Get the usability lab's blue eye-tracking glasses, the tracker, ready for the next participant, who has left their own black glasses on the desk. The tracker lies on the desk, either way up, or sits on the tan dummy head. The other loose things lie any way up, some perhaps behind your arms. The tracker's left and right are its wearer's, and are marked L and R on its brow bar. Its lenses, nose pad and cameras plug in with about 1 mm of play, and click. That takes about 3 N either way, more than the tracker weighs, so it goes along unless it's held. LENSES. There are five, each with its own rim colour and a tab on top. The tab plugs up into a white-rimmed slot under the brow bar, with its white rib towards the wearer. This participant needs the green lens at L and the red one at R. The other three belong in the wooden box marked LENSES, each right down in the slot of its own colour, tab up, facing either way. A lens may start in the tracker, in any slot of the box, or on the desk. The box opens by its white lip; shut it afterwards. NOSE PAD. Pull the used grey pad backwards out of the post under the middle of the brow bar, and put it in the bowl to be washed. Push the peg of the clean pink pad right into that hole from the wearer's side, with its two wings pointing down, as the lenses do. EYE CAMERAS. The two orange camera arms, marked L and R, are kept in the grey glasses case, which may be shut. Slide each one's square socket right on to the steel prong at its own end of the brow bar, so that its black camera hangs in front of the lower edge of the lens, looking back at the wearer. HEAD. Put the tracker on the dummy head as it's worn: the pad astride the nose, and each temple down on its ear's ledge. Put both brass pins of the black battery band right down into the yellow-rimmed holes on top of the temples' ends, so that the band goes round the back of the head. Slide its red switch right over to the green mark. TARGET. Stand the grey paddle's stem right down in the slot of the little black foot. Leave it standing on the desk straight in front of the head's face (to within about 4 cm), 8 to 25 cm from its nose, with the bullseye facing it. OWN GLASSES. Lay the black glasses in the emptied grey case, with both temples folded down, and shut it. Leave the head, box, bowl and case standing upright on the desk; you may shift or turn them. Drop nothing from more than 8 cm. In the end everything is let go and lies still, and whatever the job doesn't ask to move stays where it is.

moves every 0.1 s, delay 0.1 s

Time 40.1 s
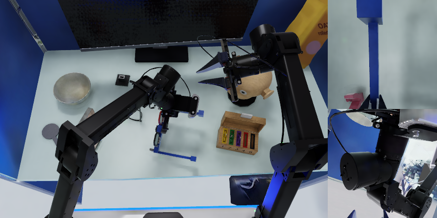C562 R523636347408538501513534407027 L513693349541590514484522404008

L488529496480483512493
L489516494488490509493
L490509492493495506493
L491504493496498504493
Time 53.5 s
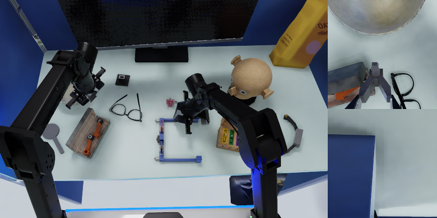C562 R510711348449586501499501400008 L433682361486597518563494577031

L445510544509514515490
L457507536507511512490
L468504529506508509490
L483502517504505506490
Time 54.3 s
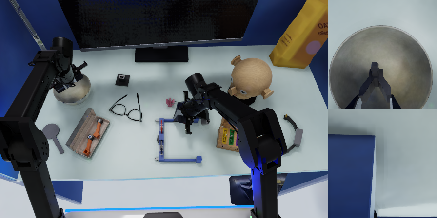C562 R510711348449586501499501400008 L412686377474591531576499565031

L499501502
L499501502
L499500502
hold
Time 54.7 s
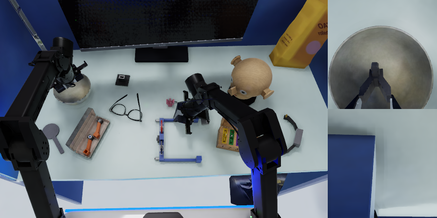C562 R510711348449586501499501400008 L411686377474591531576500565031

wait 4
L501514501
L501524502
L501525501
L501520502
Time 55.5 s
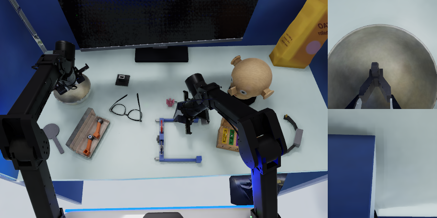C562 R510711348449586501499501400008 L411692378473591531576500565031

L501516502
L501515501
L501513500
L501510501
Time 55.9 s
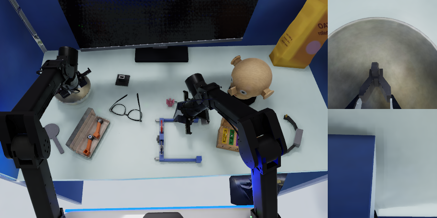C562 R510711348449586501499501400008 L411698378473591532576500565031

L501509500
L501509499
L500509499
L500510499
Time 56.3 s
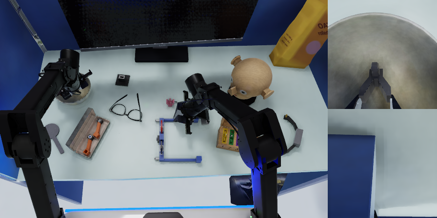C562 R510711348449586501499501400008 L412701378473591532576499565031

L500507499
L500504499
L500502499
L500502499500499500514
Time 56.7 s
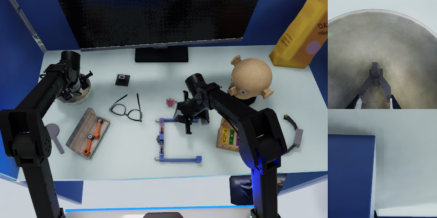C562 R510711348449586501499501400008 L412702379473591532576499565031

L500502499500499500514
L500502498499500500512
hold
hold
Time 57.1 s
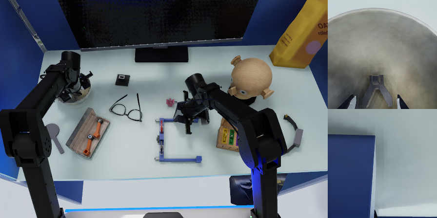C562 R510711348449586501499501400008 L412703378473591532576500565044

hold
hold
hold
hold
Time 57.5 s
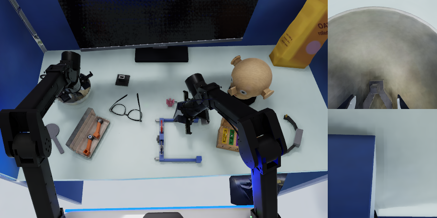C562 R510711348449586501499501400008 L412703378473591532576500565044

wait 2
L501487500
L501473500
L500463500
L500459498
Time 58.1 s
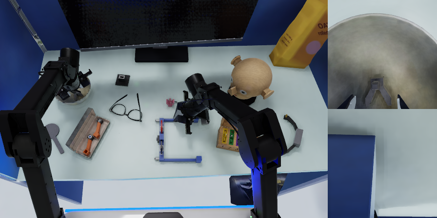C562 R510711348449586501499501400008 L412698378473591531576500565044

L508464492500497497510
L516470487500494494510
L536484474498490488506
L551494465497487484500
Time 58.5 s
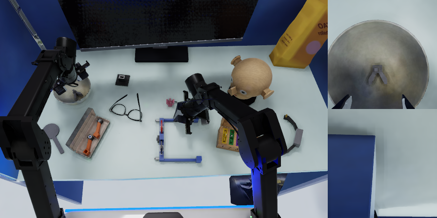C562 R510711348449586501499501400008 L415686376475592530573497568053

L559500458495486482500
L559501457494486483500
L557501457494485485500
L557501457493485486500
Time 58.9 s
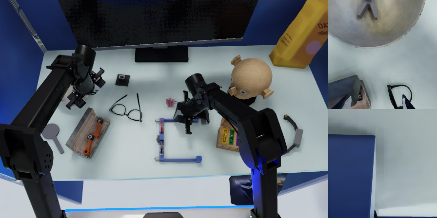C562 R510711348449586501499501400008 L437686361490597521560490579054

L558503458493484487500
L558505459493482488500
L559508460493480488500
L559509461493478488500
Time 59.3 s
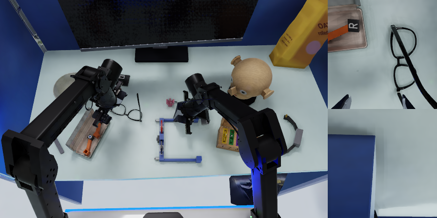C562 R510711348449586501499501400008 L459688345500599511542490590054

L559509463494477487500
L560509464494477486500
L557508465492480485500
L554507465491482485500
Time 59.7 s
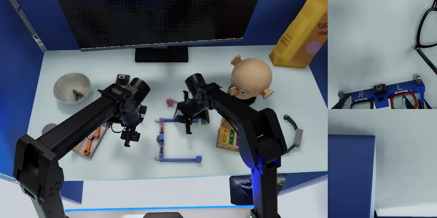C562 R510711348449586501499501400008 L481692331512599504517494598054

L541504472493486488500
L531502478494490490500
L517499489497494494500
L507498496498497497500
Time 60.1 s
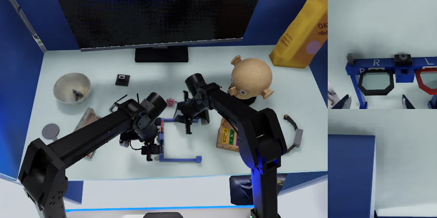C562 R510711348449586501499501400008 L495695321524597499502500600054

L501498499
L501498499
L501498499
L501498499
L501498499
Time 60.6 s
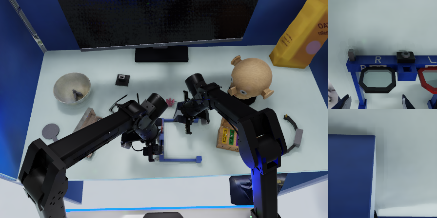C562 R510711348449586501499501400008 L496695320525597499500501600054

L501498499
hold
hold
hold
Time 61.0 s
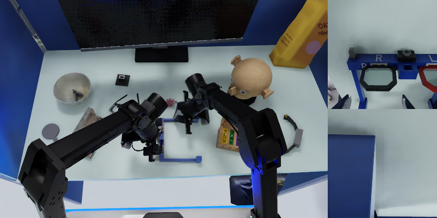C562 R510711348449586501499501400008 L496694320526597499500501600054

hold
L502509501
L503518502
L505522502
L505522501
L504513501
